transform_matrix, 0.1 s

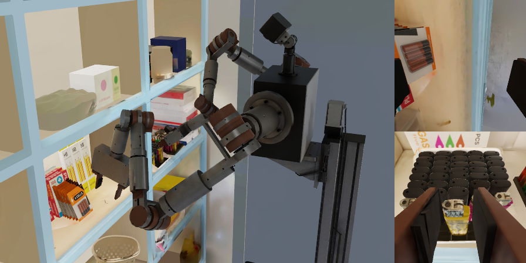R 486 -38 115, 81 2 -58, 2 -100 0, 22. L 459 439 120, 31 -2 -95, -95 3 -31, 72. Camera -332 1594 830, 35 -87 -34, -93 -37 0
right matrix: 0.580 0.020 0.815 0.486 0.009 -1.000 0.018 -0.038 0.815 -0.003 -0.580 0.115; gripper: 0.022
left matrix: -0.041 -0.951 0.306 0.459 -0.999 0.035 -0.024 0.439 0.012 -0.306 -0.952 0.120; gripper: 0.072

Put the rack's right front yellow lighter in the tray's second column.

right matrix: 0.584 0.020 0.811 0.490 0.015 -1.000 0.013 -0.038 0.812 0.004 -0.584 0.106; gripper: 0.015
left matrix: -0.040 -0.951 0.306 0.459 -0.999 0.035 -0.023 0.440 0.012 -0.306 -0.952 0.121
